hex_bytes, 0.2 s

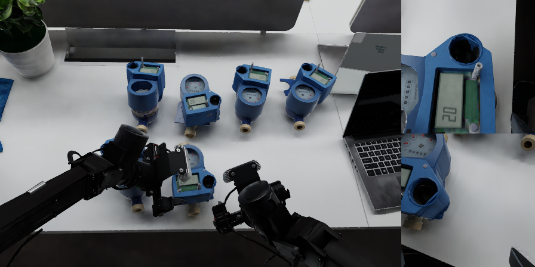R 115 725 250, -25 76 59, 92 0 39, 87. L -20 747 292, 70 70 13, 17 2 -99, 87. Camera 871, 4 87 50, 100 -4 0

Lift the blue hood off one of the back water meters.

8008008008008008000028168006FF807804803000
